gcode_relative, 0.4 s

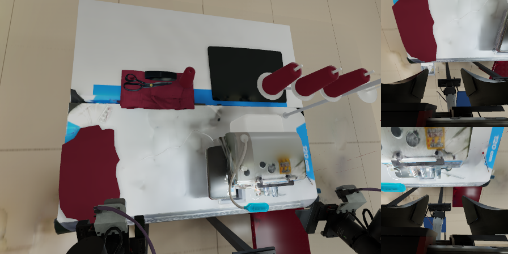R 273 -302 312, 47 -3 -88, -3 -100 1, 87. L 286 289 302, 50 -1 -87, -1 -100 1, 87. Camera 447 202 852, 19 -20 -96, -4 -98 20

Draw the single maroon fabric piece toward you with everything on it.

T2 G91 G1 X44.2 Y4.5 Z-26.5 A-0.5 B-4.3 C-0.1 S80.0
